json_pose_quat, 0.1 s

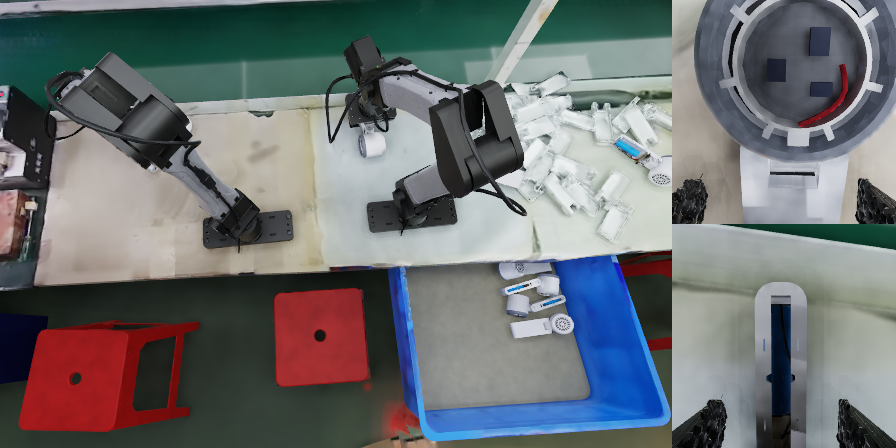R 245 -110 43, 32 2 -95, 9 -100 1, 55. L 234 384 32, 21 -15 -97, -61 -80 -1, 73. Camera -247 12 859, 27 -3 -96, -10 -100 0
{"right": {"position": [0.245, -0.110, 0.043], "rotation": [0.000, -0.986, -0.046, -0.161], "gripper": 0.055}, "left": {"position": [0.234, 0.384, 0.032], "rotation": [0.037, 0.940, -0.317, 0.124], "gripper": 0.073}}

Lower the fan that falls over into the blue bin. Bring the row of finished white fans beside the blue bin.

{"right": {"position": [0.239, -0.111, 0.030], "rotation": [0.003, -0.988, -0.054, -0.147], "gripper": 0.056}, "left": {"position": [0.233, 0.378, 0.029], "rotation": [0.044, 0.940, -0.316, 0.123], "gripper": 0.074}}
